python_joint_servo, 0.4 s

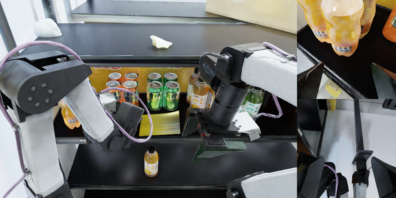R joints 19 61 54 -81 -11 102, 129 -115 448, -3 19 -98, -99 -12 0, 87. L joints -40 98 25 33 -73 -37, 314 173 349, 78 60 -19, 60 -80 -3, 86. Camera -243 1 862, 81 -1 -59, -1 -100 0
right.servo_j([0.330, 1.069, 0.949, -1.416, -0.189, 1.786])
right.gripper.move(0.087)
left.servo_j([-0.696, 1.717, 0.441, 0.575, -1.282, -0.647])
left.gripper.move(0.086)

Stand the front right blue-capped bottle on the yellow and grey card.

right.servo_j([0.331, 1.037, 0.963, -1.478, -0.207, 1.786])
left.servo_j([-0.698, 1.718, 0.457, 0.568, -1.304, -0.664])
left.gripper.move(0.087)
